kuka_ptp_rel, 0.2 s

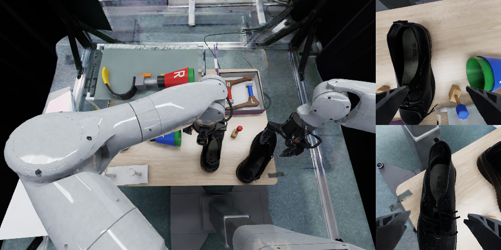R joints -4 -42 -25 -102 15 -12 64, 292 -122 145, -35 25 -90, 57 82 1, 77. L joints 1 -44 21 -106 18 -37 -68, 341 148 158, -9 2 -100, 17 99 0, 77. Camera 165 202 792, 32 0 -95, -1 -100 0

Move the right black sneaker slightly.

R: PTP_REL {A1 -1.03, A2 -0.54, A3 -0.52, A4 0.16, A5 -1.03, A6 0.32, A7 -1.48}
R: GRIP(77.8)
L: GRIP(78.1)
